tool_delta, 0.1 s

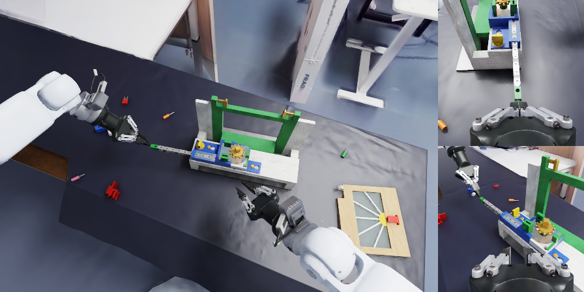R 59 723 232, -49 58 66, 80 -1 60, 22. L -230 797 398, 62 77 -14, -22 0 -98, 0. Camera 898, 0 90 44, 100 0 0

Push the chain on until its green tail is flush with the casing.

R500500500500500500501 L505500504500500500500
